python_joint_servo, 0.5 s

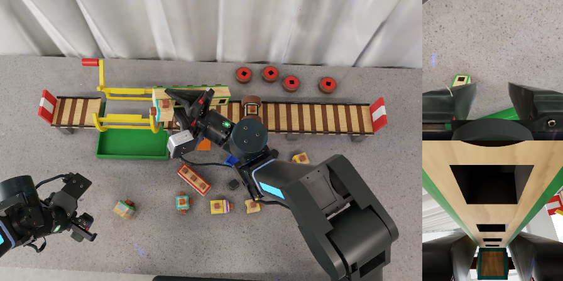R joints 29 128 60 75 -27 -69, 443 89 278, 55 83 10, -21 25 -95, 31. L joints 25 95 32 -17 12 56, 233 321 86, 22 -14 -97, 52 85 0, 45. Camera 150 3 845, 33 1 -94, -1 -100 -1
right.servo_j([0.513, 2.236, 1.046, 1.310, -0.463, -1.205])
right.gripper.move(0.031)
left.servo_j([0.443, 1.665, 0.554, -0.304, 0.216, 0.982])
left.gripper.move(0.045)

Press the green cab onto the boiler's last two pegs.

right.servo_j([0.495, 2.239, 1.061, 1.326, -0.514, -1.192])
right.gripper.move(0.000)
left.servo_j([0.203, 1.698, 0.649, -0.434, 0.116, 0.765])
left.gripper.move(0.046)
